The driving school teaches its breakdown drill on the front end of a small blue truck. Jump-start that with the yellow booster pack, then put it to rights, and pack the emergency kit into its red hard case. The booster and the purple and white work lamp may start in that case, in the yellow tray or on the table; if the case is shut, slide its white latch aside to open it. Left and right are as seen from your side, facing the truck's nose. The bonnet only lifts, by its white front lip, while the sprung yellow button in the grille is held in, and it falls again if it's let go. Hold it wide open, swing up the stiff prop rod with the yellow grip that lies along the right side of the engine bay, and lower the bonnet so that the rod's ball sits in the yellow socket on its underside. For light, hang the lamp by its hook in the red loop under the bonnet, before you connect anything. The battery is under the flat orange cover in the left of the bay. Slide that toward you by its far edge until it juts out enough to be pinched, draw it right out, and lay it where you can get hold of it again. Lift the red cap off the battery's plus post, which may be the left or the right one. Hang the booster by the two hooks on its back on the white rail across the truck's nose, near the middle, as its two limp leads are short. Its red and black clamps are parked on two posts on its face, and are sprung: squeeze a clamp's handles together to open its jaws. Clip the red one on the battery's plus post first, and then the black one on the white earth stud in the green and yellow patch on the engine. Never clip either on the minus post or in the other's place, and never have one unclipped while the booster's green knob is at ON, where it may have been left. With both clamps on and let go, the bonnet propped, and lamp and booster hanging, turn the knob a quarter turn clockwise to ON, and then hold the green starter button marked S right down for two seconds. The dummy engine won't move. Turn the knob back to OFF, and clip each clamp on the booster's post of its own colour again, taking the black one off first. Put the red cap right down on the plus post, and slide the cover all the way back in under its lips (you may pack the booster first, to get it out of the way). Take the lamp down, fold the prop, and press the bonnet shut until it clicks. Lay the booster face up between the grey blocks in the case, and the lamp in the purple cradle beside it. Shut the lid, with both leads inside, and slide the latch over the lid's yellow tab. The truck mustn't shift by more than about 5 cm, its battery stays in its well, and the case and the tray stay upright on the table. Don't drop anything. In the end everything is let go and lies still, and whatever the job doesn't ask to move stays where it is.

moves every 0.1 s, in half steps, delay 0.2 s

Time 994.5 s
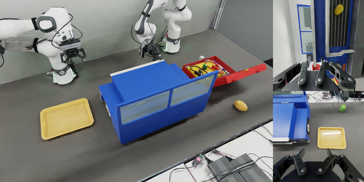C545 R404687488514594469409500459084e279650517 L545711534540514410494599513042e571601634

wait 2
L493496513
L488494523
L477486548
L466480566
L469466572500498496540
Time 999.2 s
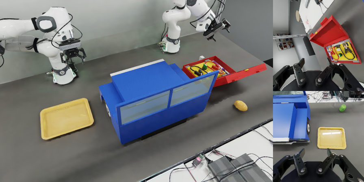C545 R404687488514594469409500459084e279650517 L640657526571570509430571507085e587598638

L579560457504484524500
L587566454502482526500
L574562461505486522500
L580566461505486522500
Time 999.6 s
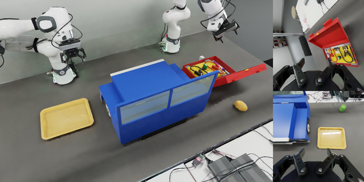C545 R404687488514594469409500459084e279650517 L651659522563577510423563499085e591599633

L579572459504486524500
L589578456500484528500
L574572463503486522500
L580578465501486522500
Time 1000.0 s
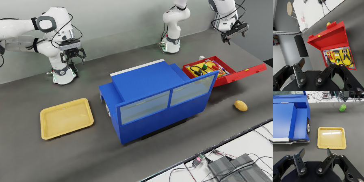C545 R404687488514594469409500459084e279650517 L661661519554584510417555492085e596601628

L578584461502486524500
L585590458498486528500
L572584465501490522500
L576590467502490524500
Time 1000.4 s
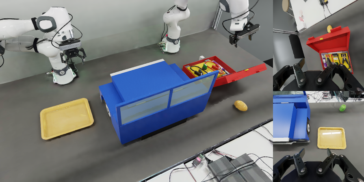C545 R404687488514594469409500459084e279650517 L671665515545589507412545484085e601604623

L576596465500488526500
L582600462498488528500
L570592469501490522500
L572600469499490522500
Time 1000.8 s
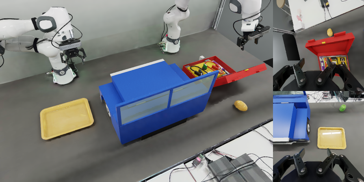C545 R404687488514594469409500459084e279650517 L681669511535594502409535477085e607608619

L572606467498490524500
L578614465496490528500
L564604474500492524500
L566610473500492524500
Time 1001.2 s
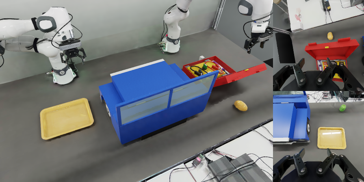C545 R404687488514594469409500459084e279650517 L691674508527596497408525470085e614613614

L558612472500492524500
L554610472500494524500
L550610475499494522500
L541604479501496520500
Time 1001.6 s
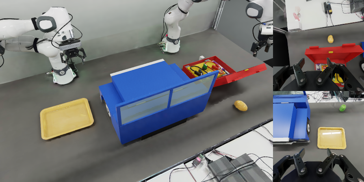C545 R404687488514594469409500459084e279650517 L700680505519598491408515465085e622619611

L533600482503496518500
L523594484503498518500
L517592487505498516500
L515590491505500516500
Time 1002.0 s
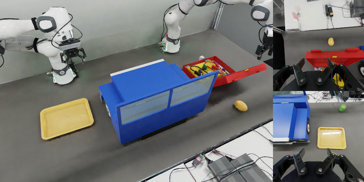C545 R404687488514594469409500459084e279650517 L707684503514598487408508461085e627624608

L514590493507500516500
L514592495507500516500
L512592495507500516500
L506590498509500515500
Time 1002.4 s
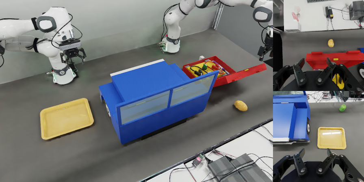C545 R404687488514594469409500459084e279650517 L710686501512598484408505460085e630627607

L502586500509500513500
L496584500511502513500
L494582502511502511500
L492582503513502511500
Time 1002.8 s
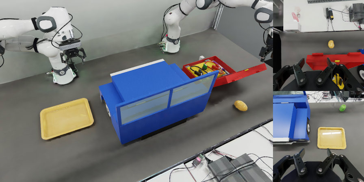C545 R404687488514594469409500459084e279650517 L712687500511598483409503459085e631629607

L494582504513502511500
L496578502511502511500
L500566500509500507500
L502552498506500506500
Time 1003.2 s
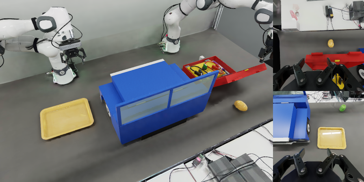C545 R404687488514594469409500459084e279650517 L711690501508598485408501460085e632631606

L500534500
L498516500
hold
L496494502
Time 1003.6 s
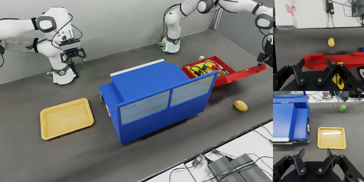C545 R404687488514594469409500459084e279650517 L711698500505599487408499460085e634635603

L496492504
L498496504
L498498506
L501500508
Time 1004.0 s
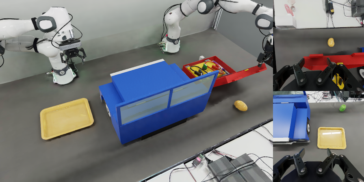C545 R404687488514594469409500459084e279650517 L711697500505599487408499460085e634636603

L501500508
L501500508
L501500508
L501500508
L501500508
L498500506
L498500504
L498500504
hold
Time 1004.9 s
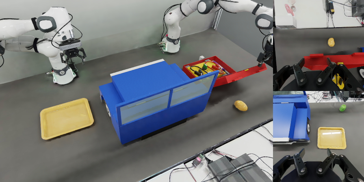C545 R404687488514594469409500459084e279650517 L711697500505599487408499460085e634636603

hold
hold
hold
hold
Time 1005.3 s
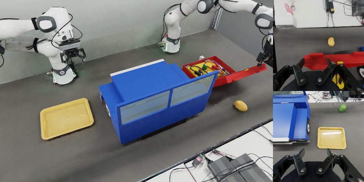C545 R404687488514594469409500459084e279650517 L710697501505599488408500460085e634635603

hold
L504518496
L504534494
L502534494
L502538494
L504534494
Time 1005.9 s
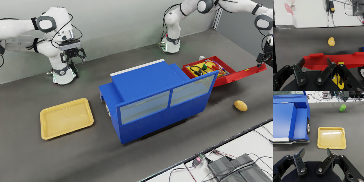C545 R404687488514594469409500459084e279650517 L711699501505599488408500461085e634635604

L505532492
L506524494
L505524492
L507524491
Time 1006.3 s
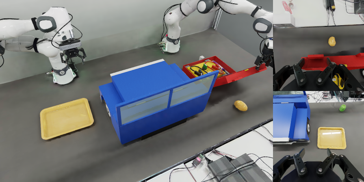C545 R404687488514594469409500459084e279650517 L710704501505599489408500461085e634635604

L507524489
L507526489
L509528489
L509524489
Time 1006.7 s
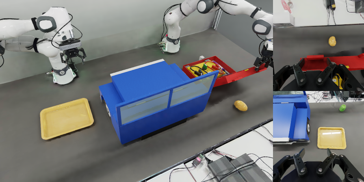C545 R404687488514594469409500459084e279650517 L710706501505599489408500461085e634635604

L509518489
L509514489
L509512487
L509510487
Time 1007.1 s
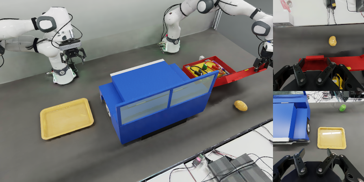C545 R404687488514594469409500459084e279650517 L710708501505599489408501461085e634635604

L509510489
L507508489
L505504492
L506502494
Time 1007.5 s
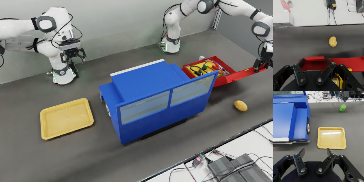C545 R404687488514594469409500459084e279650517 L710709500506599488408501461085e634636603

L502500496
hold
L498496500
L496494502
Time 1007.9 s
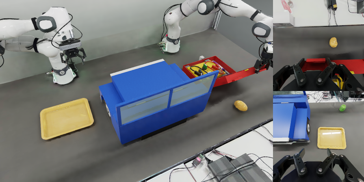C545 R404687488514594469409500459084e279650517 L712710499506599488408501460085e635637603

L496494502
L498496502
hold
hold
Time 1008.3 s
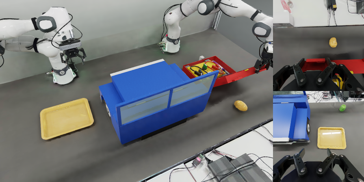C545 R404687488514594469409500459084e279650517 L711709499505599488408500460085e635638603

L498500502500500500460
L498500502500500500460
L498500502500500500460
L498502504500500500460
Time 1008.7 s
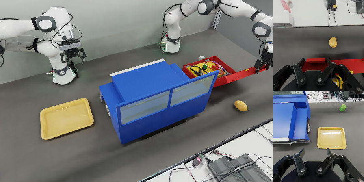C545 R404687488514594469409500459084e279650517 L711709499505599488408500460077e635638603

L498504504500500500460
L498504504500500500460
L498504504500500500460
L498504504
